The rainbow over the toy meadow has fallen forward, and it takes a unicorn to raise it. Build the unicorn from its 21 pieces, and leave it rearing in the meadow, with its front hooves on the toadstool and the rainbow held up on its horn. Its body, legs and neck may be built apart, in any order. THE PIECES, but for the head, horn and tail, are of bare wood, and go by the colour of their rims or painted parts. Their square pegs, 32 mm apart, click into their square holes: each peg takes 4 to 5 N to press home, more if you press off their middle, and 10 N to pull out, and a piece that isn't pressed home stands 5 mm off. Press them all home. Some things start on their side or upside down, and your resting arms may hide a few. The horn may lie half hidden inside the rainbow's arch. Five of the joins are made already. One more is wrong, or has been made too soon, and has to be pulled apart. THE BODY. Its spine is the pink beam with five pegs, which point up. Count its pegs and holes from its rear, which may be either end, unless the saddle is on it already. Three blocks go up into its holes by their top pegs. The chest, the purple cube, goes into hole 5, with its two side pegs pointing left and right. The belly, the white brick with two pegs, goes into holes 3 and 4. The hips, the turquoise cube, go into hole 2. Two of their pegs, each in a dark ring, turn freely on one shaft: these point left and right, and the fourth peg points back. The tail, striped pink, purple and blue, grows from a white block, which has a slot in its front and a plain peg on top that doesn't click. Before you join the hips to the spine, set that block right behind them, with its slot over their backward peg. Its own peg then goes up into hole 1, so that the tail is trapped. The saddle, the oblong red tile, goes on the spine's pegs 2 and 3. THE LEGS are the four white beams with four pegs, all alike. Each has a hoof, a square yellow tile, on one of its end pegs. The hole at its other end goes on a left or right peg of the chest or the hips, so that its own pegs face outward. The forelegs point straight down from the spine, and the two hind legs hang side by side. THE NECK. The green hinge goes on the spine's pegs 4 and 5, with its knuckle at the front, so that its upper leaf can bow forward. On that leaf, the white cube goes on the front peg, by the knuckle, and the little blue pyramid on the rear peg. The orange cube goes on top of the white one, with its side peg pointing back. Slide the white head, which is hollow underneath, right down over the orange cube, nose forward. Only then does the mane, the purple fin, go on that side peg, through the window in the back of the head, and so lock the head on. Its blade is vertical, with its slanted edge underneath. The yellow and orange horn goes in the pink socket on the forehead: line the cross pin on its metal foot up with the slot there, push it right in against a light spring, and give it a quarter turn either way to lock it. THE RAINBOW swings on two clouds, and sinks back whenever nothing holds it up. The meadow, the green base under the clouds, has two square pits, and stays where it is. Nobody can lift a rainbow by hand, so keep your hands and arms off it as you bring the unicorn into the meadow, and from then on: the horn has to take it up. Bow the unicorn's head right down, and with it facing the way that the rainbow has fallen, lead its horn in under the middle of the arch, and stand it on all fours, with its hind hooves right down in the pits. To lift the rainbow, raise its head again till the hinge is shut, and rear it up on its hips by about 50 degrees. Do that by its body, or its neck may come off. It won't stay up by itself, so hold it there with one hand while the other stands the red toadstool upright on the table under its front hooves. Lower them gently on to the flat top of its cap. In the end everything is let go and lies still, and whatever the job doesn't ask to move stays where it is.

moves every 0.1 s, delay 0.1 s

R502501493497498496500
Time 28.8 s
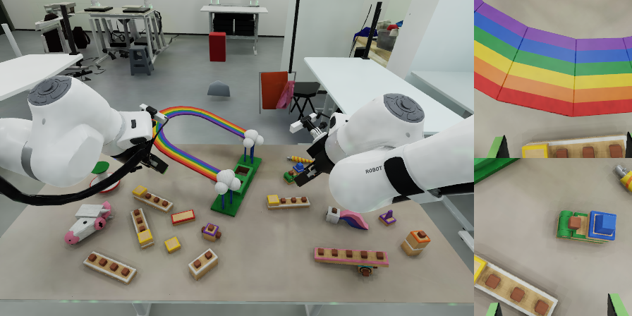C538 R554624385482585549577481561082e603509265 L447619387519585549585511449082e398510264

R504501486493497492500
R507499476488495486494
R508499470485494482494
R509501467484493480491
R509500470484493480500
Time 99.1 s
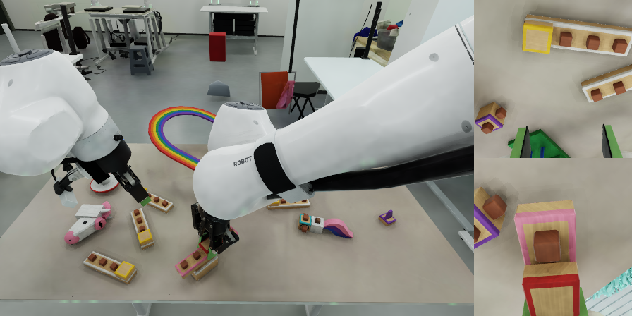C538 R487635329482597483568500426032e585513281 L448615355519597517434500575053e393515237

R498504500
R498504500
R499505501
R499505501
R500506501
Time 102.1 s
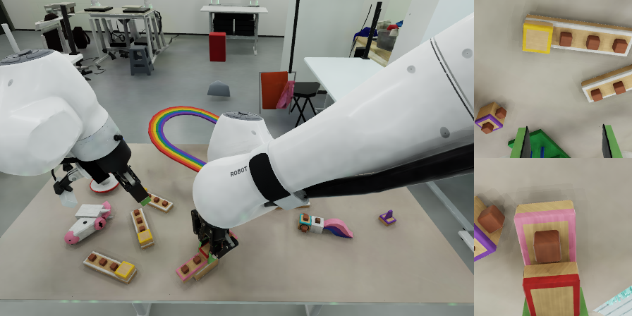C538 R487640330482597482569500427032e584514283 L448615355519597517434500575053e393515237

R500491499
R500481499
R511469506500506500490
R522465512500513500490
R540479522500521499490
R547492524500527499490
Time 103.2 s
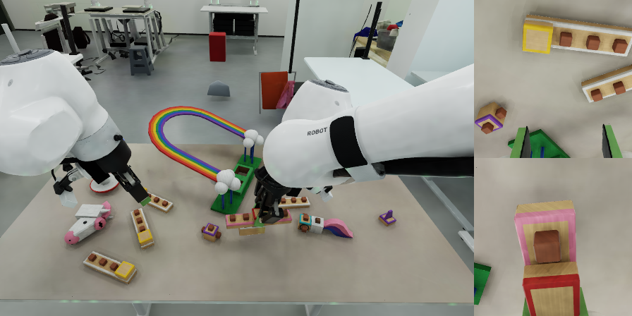C538 R519627348474597497508499400032e598510265 L448615355519597517434500575053e393515237

R550498527500529500490
R531502517500518499490
R512507506500506499490
R499506500
R500502501
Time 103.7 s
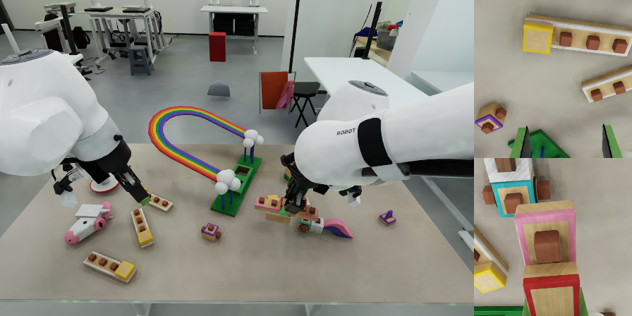C538 R535628357475597505476499403032e600510260 L448615355519597517434500575053e393515237

R500498501
R499498500
R499498500
R500498500
hold
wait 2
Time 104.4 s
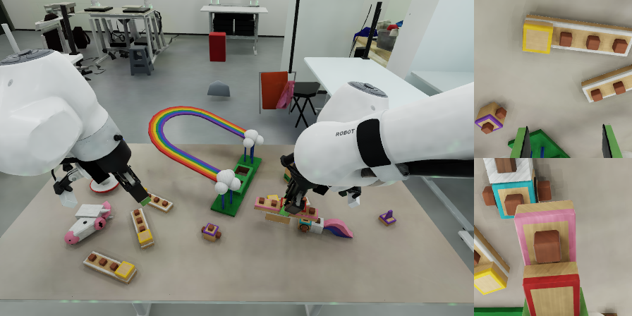C538 R535628357475597506476499403032e600510261 L448615355519597517434500575053e393515237

hold
R515501509
R530503518499499500490
R525504515
R506503505
R494502498
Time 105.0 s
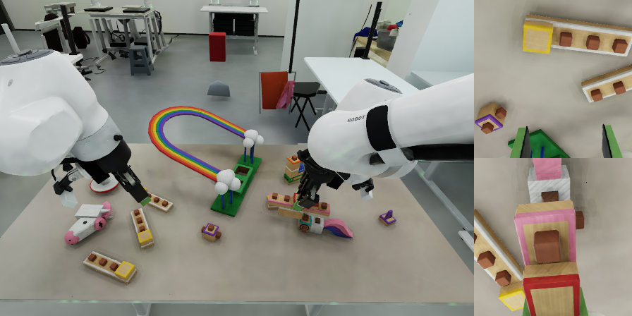C538 R544629362475597504476498403032e600510262 L448615355519597517434500575053e393515237

R499503500
R502504501
R500504501
R500514501
R500523500
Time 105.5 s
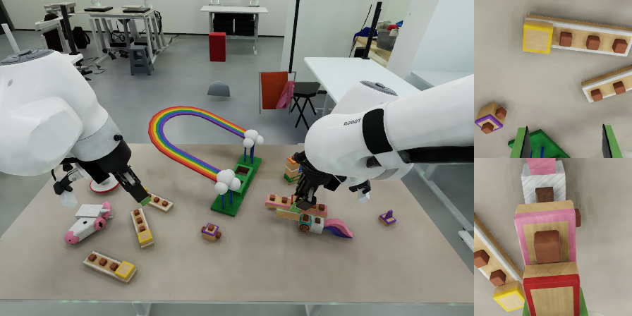C538 R542630362475597504477498403032e600510263 L448615355519597517434500575053e393515237

R500519500
R500506501
R500498500
hold
R501503500
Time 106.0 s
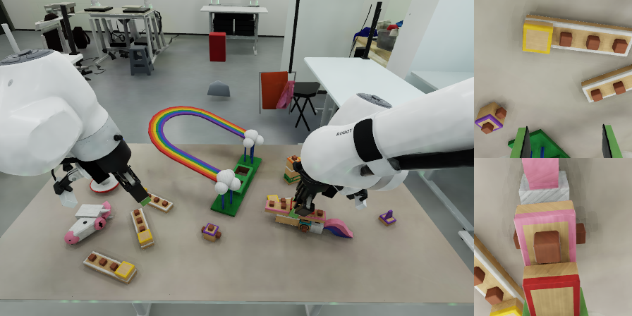C538 R543636362475597504477498403032e599510267 L448615355519597517434500575053e393515237

R500505500
R500506501
R500506501
R499504500
R499502500
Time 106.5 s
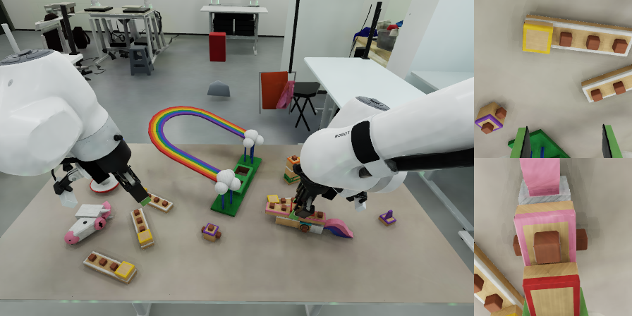C538 R543638362475597504477498403032e598510269 L448615355519597517434500575053e393515237

hold
hold
hold
R500505498
R502508495499500500490
R503511493498500499490
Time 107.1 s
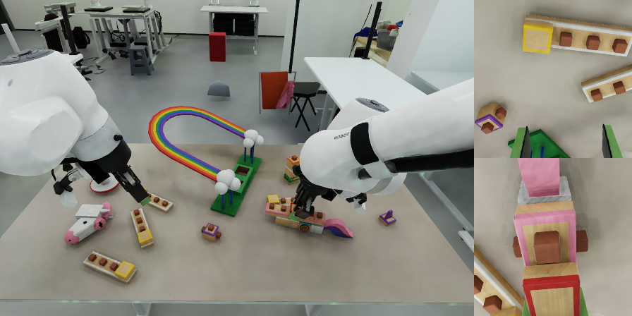C538 R543639361475597505476498403032e598510269 L448615355519597517434500575053e393515237

R503512491497500499490
R504513491496499499490
R505517488496499499490
R505517488496499498490
R505517488496499498490
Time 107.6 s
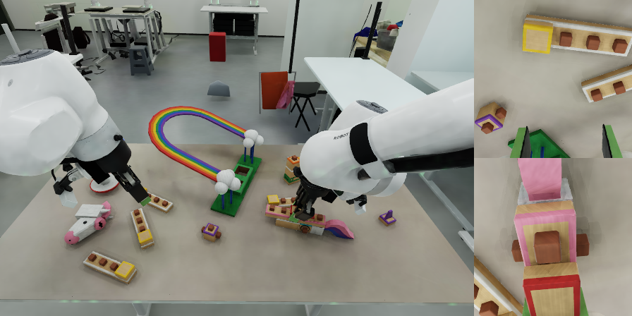C538 R543640361474597503477497403032e598510269 L448615355519597517434500575053e393515237

R505517489496500498490
R505517489496500498490
R503512492498500498490
R502508496499500499490
R501504500500500499490
R499500503502500500490
R499500503
R500501502
hold
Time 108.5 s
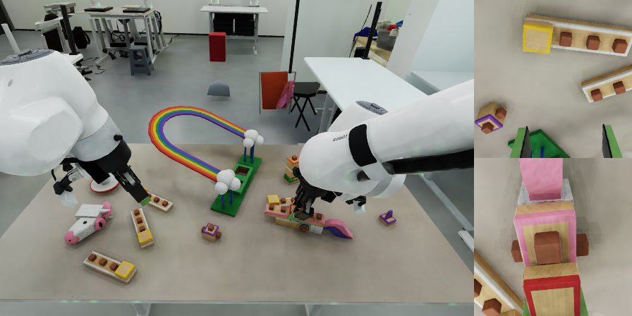C538 R543640362474597505476499403032e598510269 L448615355519597517434500575053e393515237

hold
R500490500 L482500507500495500500
R500479500 L465500513500489500500
R498465498502488498490 L454500517500487500500
R496460496504477497490 L458499515500488500500
R493469495505468496490 L459500516500488501500
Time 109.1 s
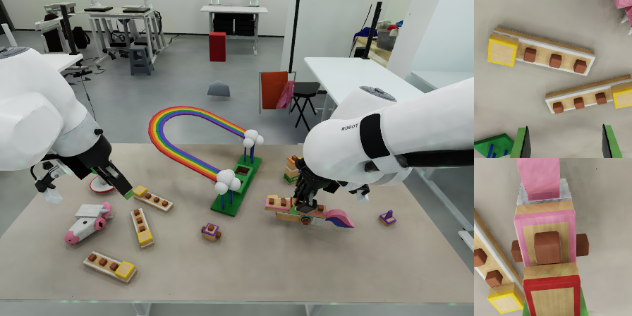C538 R542632361475597505484501401032e600510264 L436615359517597519425500566053e395516236

R491479495507462496490 L458500516500488501500e515498503
R490485495507460495490 L476500510500493500500e513498503
R490483495508461495490 L494500504
R491481495507461495490 L505500500
R492482495507460496490
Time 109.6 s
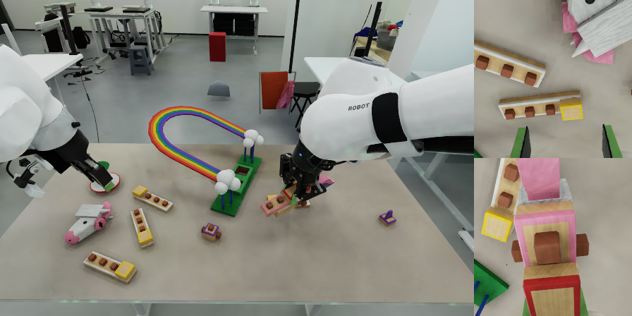C538 R537620359480598502551512415032e603510260 L421615365514597522416500554053e400515236

R492482495506460496490
R491482496507461496490
R489486494506461495490
R488490493506460495490
R485494493506460495490 Le507500499
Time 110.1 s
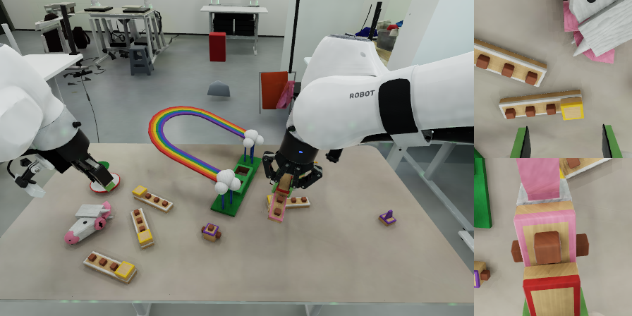C538 R531612356486599503596514475032e605510259 L422615365514597522416500554053e399515237

R484496493506461495490 Le507500499
R483499492505461495490
R483499493505460495490
R483499494505460494490
R483498493505460493490
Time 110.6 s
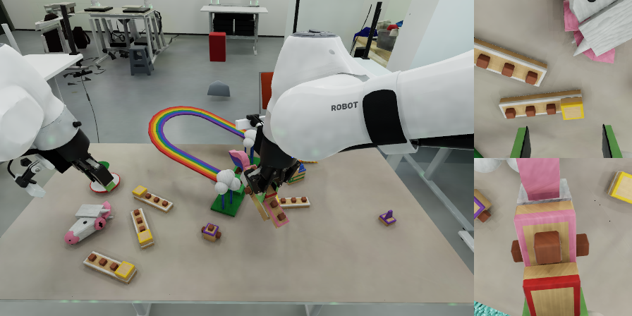C538 R521611350493600505582503556032e604510263 L422615365514597522416500554053e401515237

R483498492504461493490
R483498493504461494490
R484500493504460493490
R483500493504460493490
R483503493504461492490
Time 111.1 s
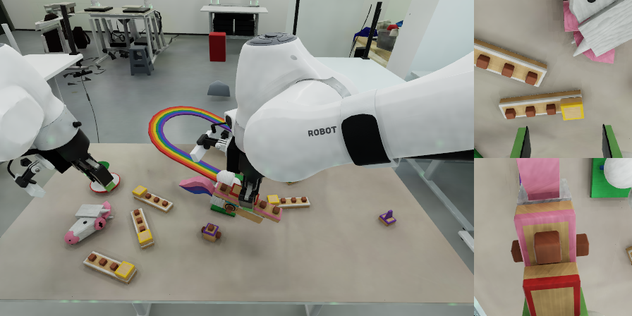C538 R512611346498600510527491596032e601510267 L422615365514597522416500554053e401515237

R484504495504461492490
R485507495503461491490 Le506501499
R484508495503461491490 Le506501499
R485510496503462490490
R485511495504462490490
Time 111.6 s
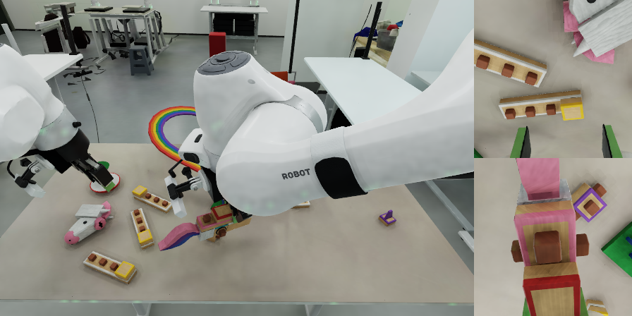C538 R502615341504599517446488584032e595510271 L422615365514597522416500554053e403516236

R485512495503462490490
R485512496503461490490
R490512499503474493490
R495512501502488497490
R500506502501496499490
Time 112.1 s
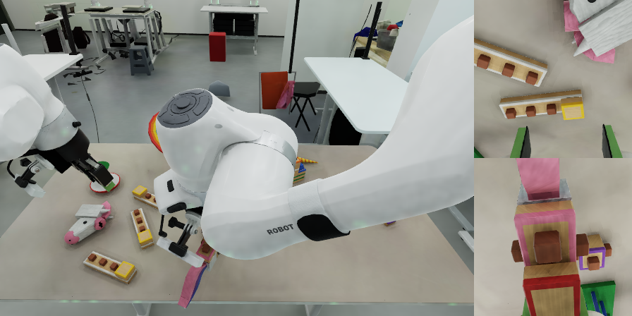C538 R495622338507597524407497538032e589511274 L422615365514597522416500554053e403516236

hold
R500497502
R501498502
R501498502
R501498502
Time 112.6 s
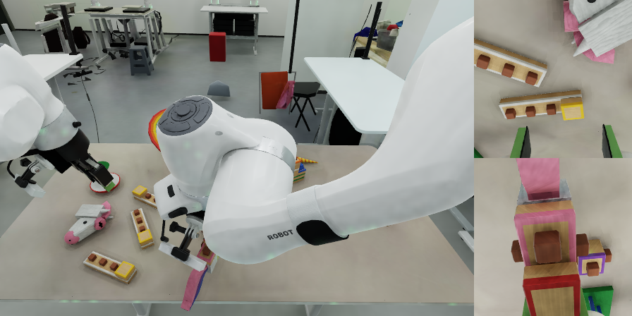C538 R495623338507597525407497536032e588511275 L422615365514597522416500554053e403516236

hold
hold
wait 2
R479502497
R459503495499501500490
R461516495
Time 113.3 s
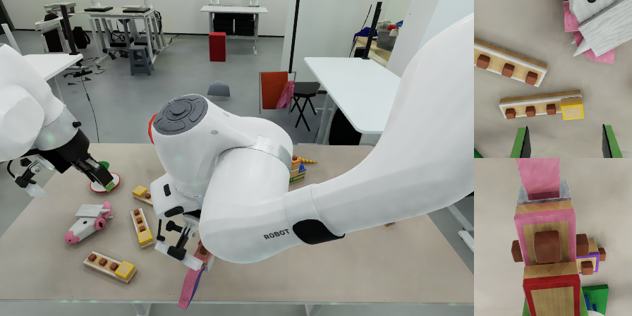C538 R494623338506596526407497536032e588512275 L422615365514597522416500554053e403516236

R479526500
R496519501
R497507499
R500499499
R500502499
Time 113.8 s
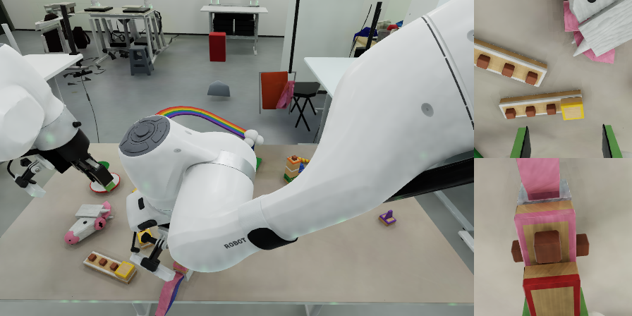C538 R483630337507597524407498537032e577516282 L422615365514597522416500554053e403516236

R500514499
R499523499
R499519501
R499506503
R500497502
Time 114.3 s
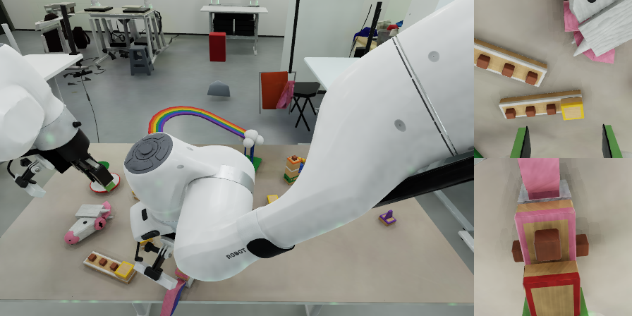C538 R483637337507597524407498537032e575517284 L422615365514597522416500554053e403516236

R500500499
R500504499
R500506499
R499506500
R499505500
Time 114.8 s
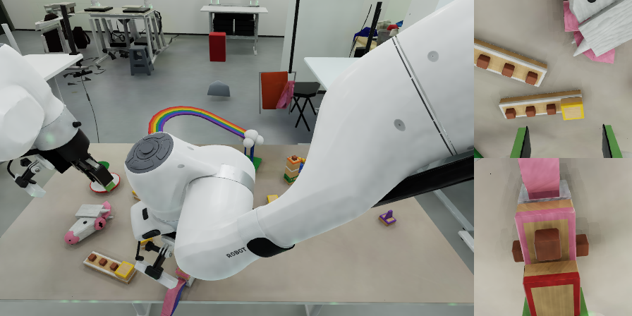C538 R483637337508597524407498537032e575517284 L422615365514597522416500554053e403516236

R500504500
R500503500
hold
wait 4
R502504499499500499490
R504508498498500499490
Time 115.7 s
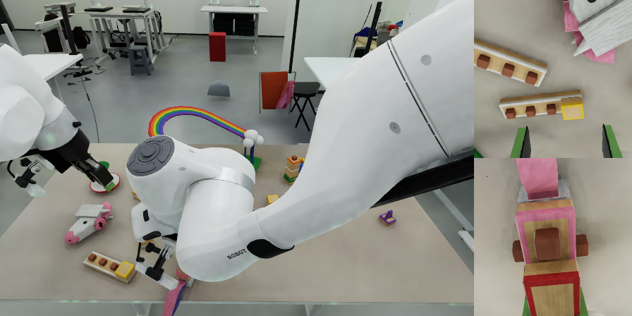C538 R483639337507597524407498537032e575517285 L422615365514597522416500554053e403516236

R505510497497501498490
R506513496496501498490
R507516495496500497490
R508518494496500497490
R508518494496500498490
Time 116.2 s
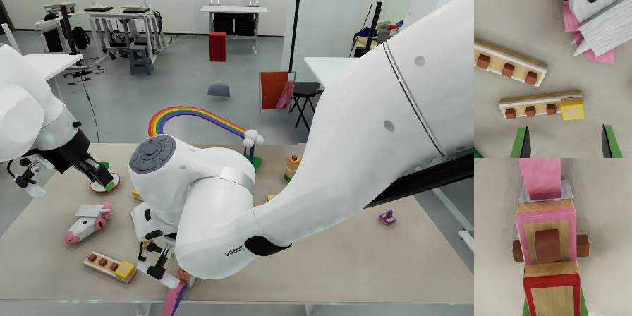C538 R484640337508597522407499537032e574517285 L422615365514597522416500554053e403516236

R508517494497500498490
R508517494497500498490
R508517494497500498490
R505513495498500499490
R502509497
R499505498499500501490
R496501500
R496501499
R497501499
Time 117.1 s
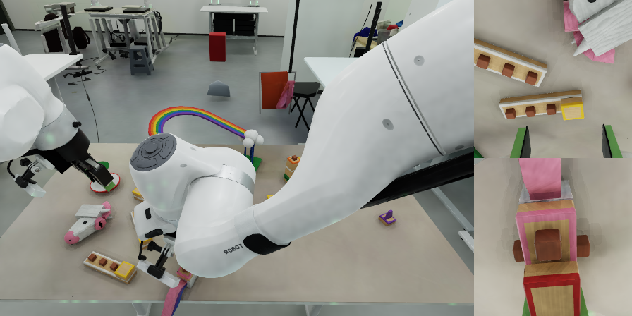C538 R484640337508597521407499537032e574517285 L422615365514597522416500554053e403516236

hold
hold
hold
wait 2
L502502500500508500500
L503504501500516500500
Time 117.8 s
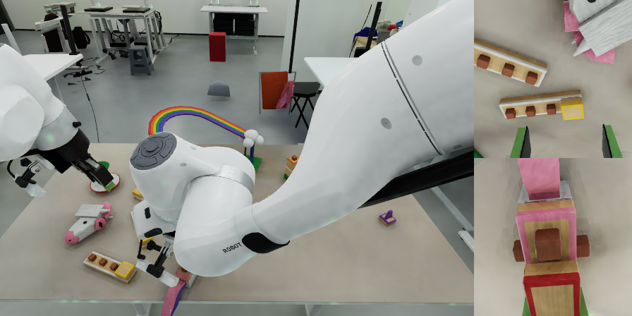C538 R483640337507598521407499537032e574518286 L422615365514597522416500554053e403516236

L506507502500526500500
L507508503500534500500
L507509503499536499500
L506508504499535499500
L507508504499535500500
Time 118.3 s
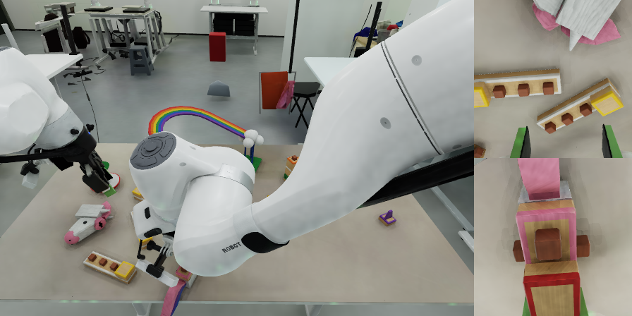C538 R483640337507598521407499537032e574518286 L425618365522597513453499588053e397513245

L508508503500536500500
L506508503499536500500
L505508503499536500500
L506508503499536500500
L507508504500535500500
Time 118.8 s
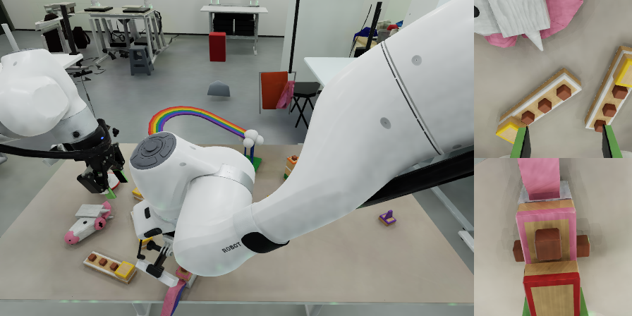C538 R483640337507598521407499537032e574518286 L428623367525597495519500598053e395510261

L506509503500535500500
L506508503500536500500
L506510503499535500500
L505512503499535500500
L503513501499521501500
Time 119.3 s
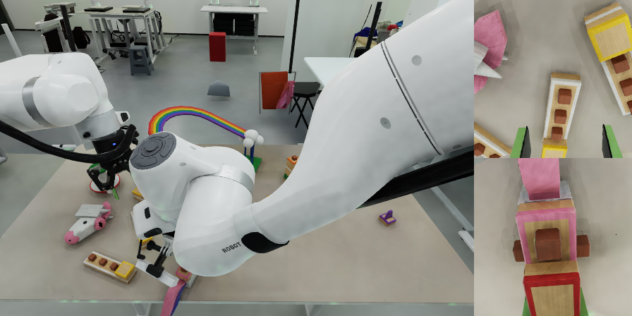C538 R483640337507598521407499537032e574518286 L433629368516597480580500560053e399511276

L502513499500506501500
L499506498
L500502498
hold
hold
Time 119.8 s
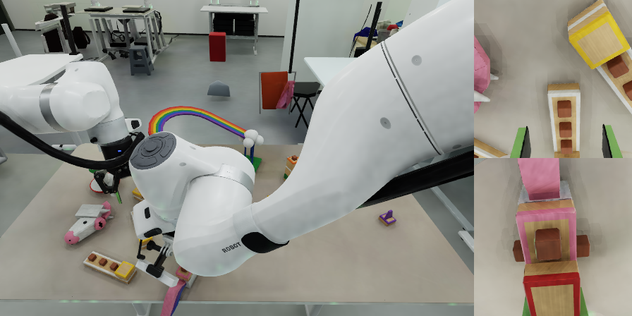C538 R483640337507598521407499537032e574518286 L433633368512597477587500550053e401511280

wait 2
L502514496
L504529492
L505536493
L505530495
L502516498
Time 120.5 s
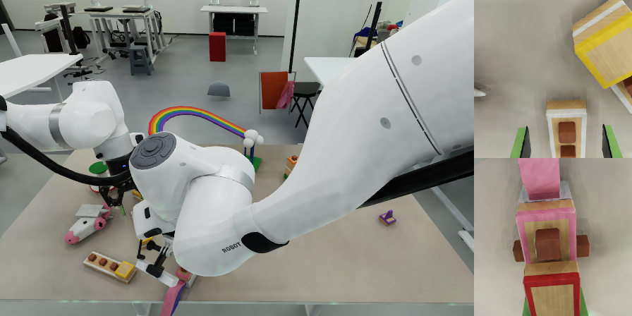C538 R483640337507598521407499537032e574518286 L435643365512597477587501550053e402512284

L502511499
L501506501
L501503501
hold
hold
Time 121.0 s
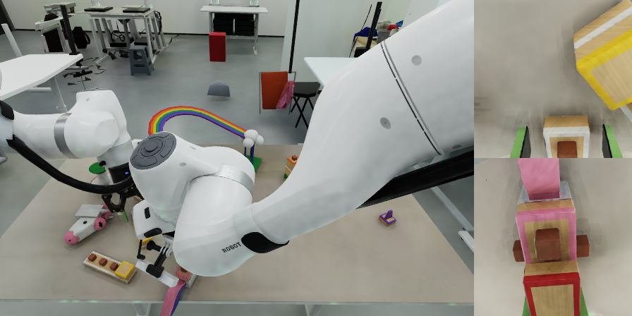C538 R483640337507598521407499537032e574517286 L435647364512597477587501550053e404513286

hold
R500490500 L500500501500500499460
R500480500 L500500500500500500460
R505459503502498504490 L500500500500500500460
R512445505503496508490 L500500500500500500460
R523441505504491514490 L500500500500500500466
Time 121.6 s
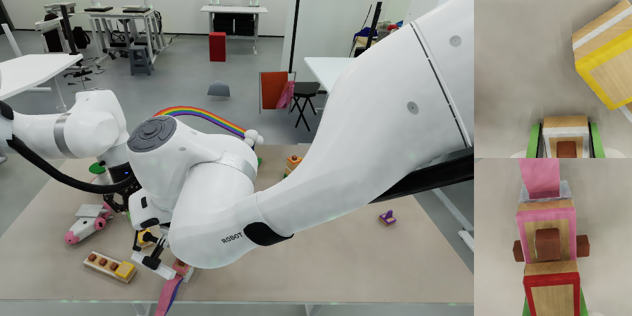C538 R482630337503598521407495535032e580515281 L435647364513597478587500549033e403513286

R528444505504488518490 L500500500500500500469
R530446507505488521490 L500490500500500500469
R530445506504488521490 L500479500500500500469
R527444505504487521490 L503460501503505498490
R527444505504486521490 L505449502505511497490
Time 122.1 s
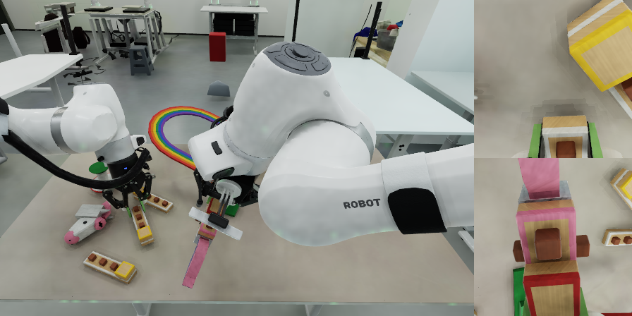C538 R495600340466591526409462514032e609510260 L436641365513597479588499548031e402512282

R522456503503489516490 L512444504511521494490
R517468500502492512490 L516444506514529492490
R507485500501496505490 L519445506516531490490
R503495501 L517445506515531490490
L517444507515531490490
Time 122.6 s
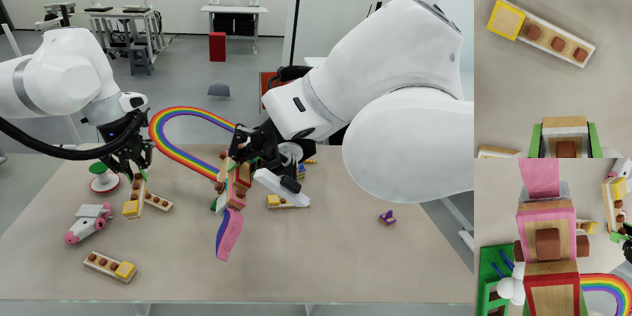C538 R503583342444580523418443500032e629514255 L443615368518598493598482508031e395510266

R500498501 L518444507515531491490
R501496500 L519446507516531490490
R501497500 L520447507516531490490
R501498500 L527458507515532490490
L536467507515532490490
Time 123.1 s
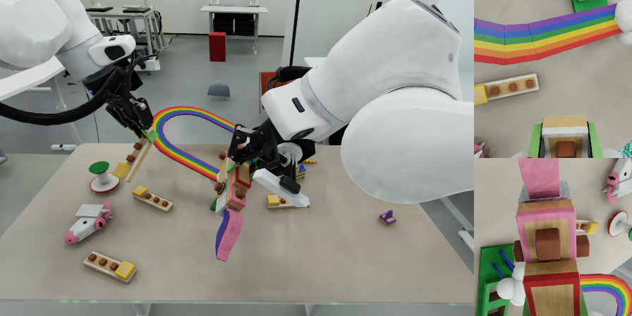C538 R503584342444580523418443500032e629514255 L454584372537592508577474441031e387511257

L548485503515531490490
L553496498516531490490
L549502479516531490490
L541501465516531489490
L530502457514527491490
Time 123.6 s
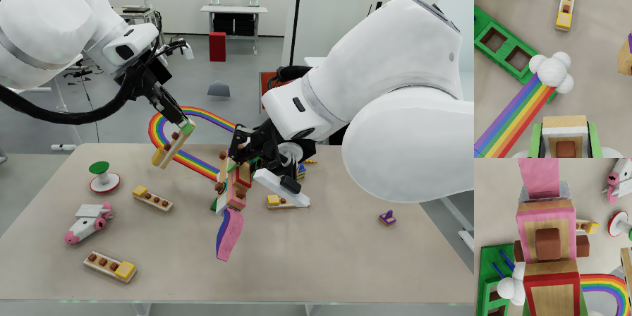C538 R503583342444580523418443500032e629514255 L479578368557582505525488404031e384511262

L527505460511522492490
L521509480506512496490
L516510495502503498490
L506506503
L504501500
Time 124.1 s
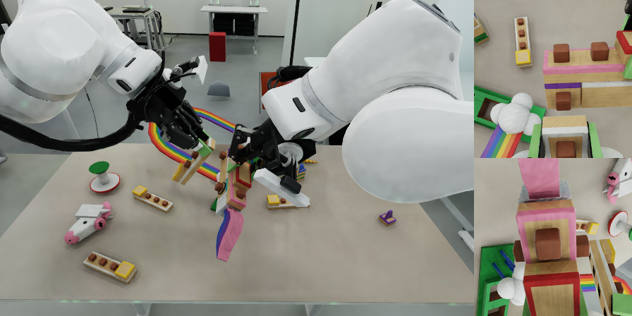C538 R503583342444580523418443500032e629514255 L490581356564577500499500400031e379513260

hold
hold
hold
hold
L505504500
L510507500500501499490
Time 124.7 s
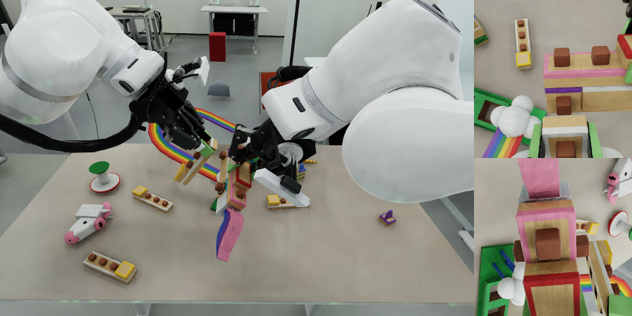C538 R503583342444580523418443500032e629514255 L490581356564577500499500400031e379513261

L510508501
L507505502
L503502501
L504502500
L506503501
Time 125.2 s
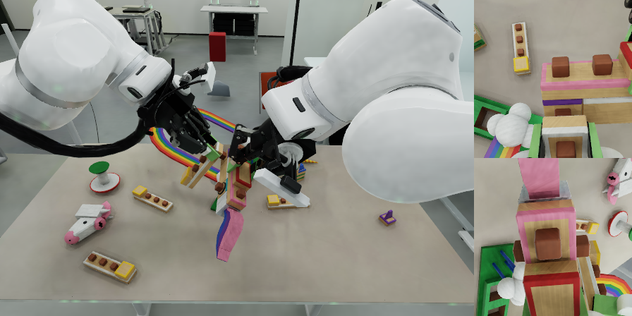C538 R503583342444580523418443500032e629514255 L493583355565576499498500400031e381512263

L506504501
L504503501
L503501500
hold
hold
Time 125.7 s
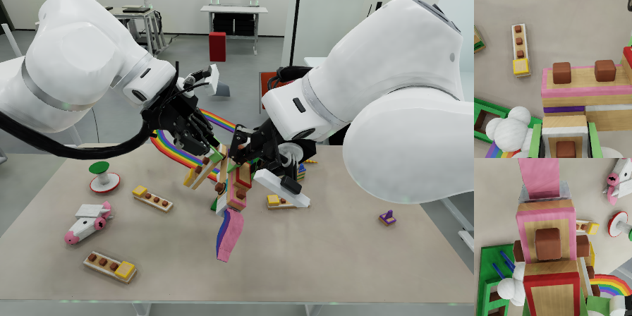C538 R503583341444580522418443500032e629514255 L495584355565576499498500400031e382512264

hold
R499497501501500501490 L503503500
R497494501 L505504498
R496492501502500502490 L506506497500501501490
R495490500503499502490 L506507496
R496492501 L504506496
R495491501 L504506496
